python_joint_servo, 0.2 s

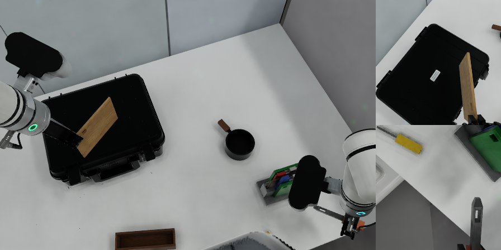R joints 31 62 -163 -115 -128 -71 208, 123 -366 119, -15 -29 -95, 71 -70 10, 17. L joints -66 -81 122 68 -77 -76 9, 441 115 256, 17 -22 -96, -79 -61 0, 5. Camera 90 12 841, 45 -17 -88, -35 -94 0
right.servo_j([0.539, 1.076, -2.838, -2.015, -2.231, -1.247, 3.635])
right.gripper.move(0.017)
left.servo_j([-1.152, -1.414, 2.122, 1.195, -1.350, -1.332, 0.159])
left.gripper.move(0.005)

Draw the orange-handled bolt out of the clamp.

right.servo_j([0.576, 1.248, -2.910, -1.933, -2.377, -1.360, 3.435])
right.gripper.move(0.002)
left.gripper.move(0.000)
